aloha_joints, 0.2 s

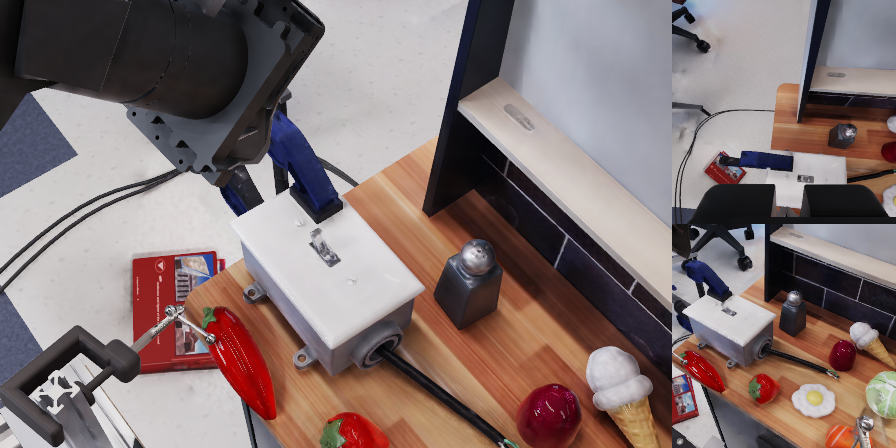R joints 28 73 61 -40 12 16, 288 124 176, 64 10 -76, 13 -99 -2, 0. Camera 139 -183 625, 30 44 -84, 83 -56 0
[0.482, 1.267, 1.073, -0.697, 0.210, 0.285, 0.00]

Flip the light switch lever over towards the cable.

[0.485, 1.296, 1.039, -0.699, 0.223, 0.300, 0.00]
